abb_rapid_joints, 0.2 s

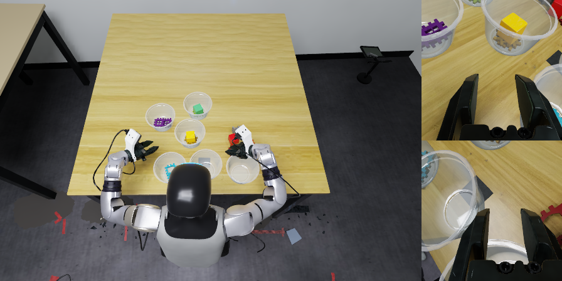R joints -51 -57 12 0 44 66 50, 322 -124 108, 32 69 -65, 74 -61 -29, 29. L joints -23 56 16 -5 -42 48 -50, 324 201 117, 63 -63 -45, -63 -76 17, 36. Camera -119 -49 1028, 46 1 -89, 4 -100 1
T_ROB_R: MoveAbsJ [-50.9,-56.7,12.0,-0.4,44.2,66.5,49.7], vmax, fine, tool0;
T_ROB_R: g_MoveTo 29.4;
T_ROB_L: MoveAbsJ [-23.3,56.5,16.2,-5.1,-42.0,48.4,-49.6], vmax, fine, tool0;
T_ROB_L: g_MoveTo 35.7;

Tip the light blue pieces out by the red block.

T_ROB_R: MoveAbsJ [-31.5,-58.1,-11.1,-12.4,49.0,65.9,35.6], vmax, fine, tool0;
T_ROB_R: g_MoveTo 30.5;
T_ROB_L: MoveAbsJ [-32.8,63.4,5.5,2.7,-43.4,52.8,-64.6], vmax, fine, tool0;
T_ROB_L: g_MoveTo 35.6;
